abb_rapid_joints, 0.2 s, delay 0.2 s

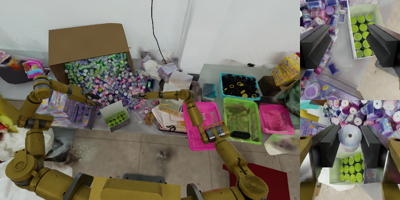R joints -36 86 75 -50 59 67 6, 589 104 220, 20 81 -55, 33 -58 -74, 26. L joints 15 44 -51 -95 -85 100 4, 499 332 272, 21 -49 -85, -88 -46 4, 47. Camera -6 -38 1243, 49 3 -87, 9 -100 2
T_ROB_R: MoveAbsJ [-35.9,86.3,75.4,-49.5,58.6,67.4,5.8], vmax, fine, tool0;
T_ROB_R: g_MoveTo 25.6;
T_ROB_L: MoveAbsJ [14.6,44.1,-51.3,-94.6,-85.5,100.0,3.6], vmax, fine, tool0;
T_ROB_L: g_MoveTo 46.5;

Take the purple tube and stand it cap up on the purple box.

T_ROB_R: MoveAbsJ [-50.2,87.4,86.1,-61.4,75.8,66.4,13.5], vmax, fine, tool0;
T_ROB_R: g_MoveTo 0.0;
T_ROB_L: MoveAbsJ [44.5,43.0,-70.7,-104.9,-85.0,67.7,14.0], vmax, fine, tool0;
T_ROB_L: g_MoveTo 48.2;
